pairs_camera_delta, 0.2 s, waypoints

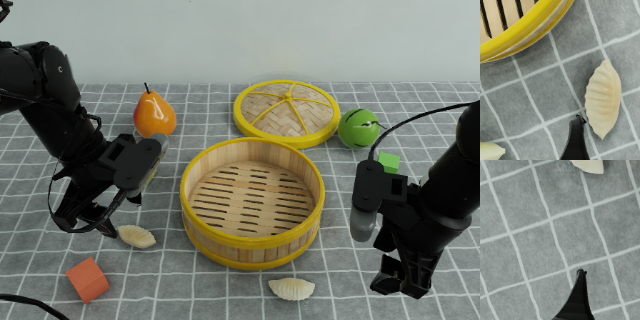R 175 129 495, -25 66 71, 31 -64 70, 56. L -164 71 553, 18 71 68, -35 69 -63, 56. Camera 503, 0 -73 -68

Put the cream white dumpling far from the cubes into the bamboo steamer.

R: position x=-10 y=+0 z=+0 rotation rx=+0.1 ry=+0.3 rz=+0.4 grip=-7 | L: position x=+2 y=+3 z=+6 rotation rx=-0.2 ry=+0.3 rz=+0.2 grip=-1
